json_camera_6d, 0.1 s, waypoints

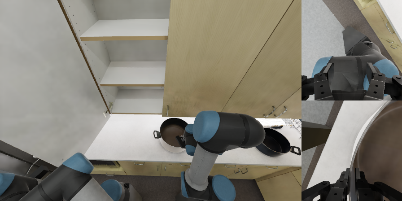R 284 390 1033, 2 69 72, -41 -66 64, 7. L -359 404 516, 13 64 76, 62 -65 44, 50. Camera 1161, -2 -68 -73
{"right": {"position": [0.284, 0.390, 1.033], "rotation": [-0.914, 0.308, -0.266, -0.406, -0.656, 0.636], "gripper": 0.007}, "left": {"position": [-0.359, 0.404, 0.516], "rotation": [-0.770, -0.414, 0.485, 0.624, -0.647, 0.437], "gripper": 0.050}}

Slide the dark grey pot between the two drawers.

{"right": {"position": [0.285, 0.388, 1.032], "rotation": [-0.914, 0.310, -0.263, -0.406, -0.661, 0.632], "gripper": 0.000}, "left": {"position": [-0.359, 0.404, 0.517], "rotation": [-0.766, -0.422, 0.486, 0.630, -0.646, 0.432], "gripper": 0.050}}
